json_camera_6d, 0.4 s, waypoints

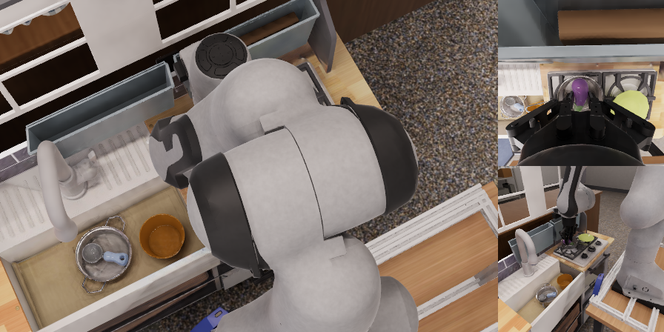R -46 -71 1463, -3 23 97, 90 -42 12, 28. Camera 1433, 0 -29 -96
{"arm": {"position": [-0.046, -0.071, 1.463], "rotation": [-0.436, -0.879, 0.193, 0.899, -0.419, 0.124], "gripper": 0.028}}

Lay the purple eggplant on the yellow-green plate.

{"arm": {"position": [0.006, -0.094, 1.419], "rotation": [-0.436, -0.878, 0.196, 0.900, -0.418, 0.125], "gripper": 0.000}}
